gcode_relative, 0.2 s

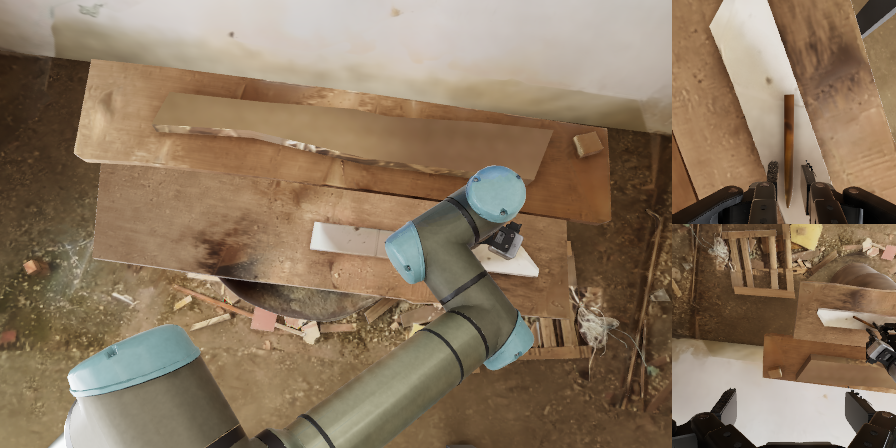R 373 -462 441, 49 -2 -87, 2 100 -2, 87. L 548 -189 40, -1 -2 -100, -89 47 0, 21. Camera 336 25 973, 26 0 -97, 0 -100 0

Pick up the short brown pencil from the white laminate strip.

T2 G91 G1 X-0.5 Y0.8 Z-2.7 A0.0 B0.0 C0.0 S20.5
